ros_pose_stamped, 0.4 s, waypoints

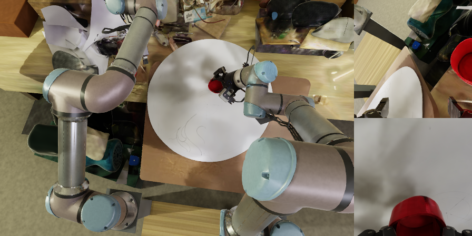R 595 -58 95, 25 50 -83, -73 -47 -50, 54. L 672 302 133, -58 -13 -81, 63 57 -53, 88. Camera 82 0 982, 35 11 -93, 13 -99 -7
right_pose: {position: {x: 0.5950, y: -0.0576, z: 0.0946}, orientation: {x: -0.857, y: 0.425, z: -0.002, w: 0.293}}
right_gripper: {position: 0.0536}
left_pose: {position: {x: 0.6719, y: 0.3019, z: 0.1326}, orientation: {x: -0.422, y: -0.852, z: 0.194, w: 0.242}}
left_gripper: {position: 0.0876}

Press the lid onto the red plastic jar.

right_pose: {position: {x: 0.5953, y: -0.0576, z: 0.0948}, orientation: {x: -0.855, y: 0.426, z: 0.001, w: 0.295}}
right_gripper: {position: 0.0876}
left_pose: {position: {x: 0.6352, y: 0.2298, z: 0.2580}, orientation: {x: -0.278, y: -0.807, z: 0.465, w: 0.235}}
left_gripper: {position: 0.0874}
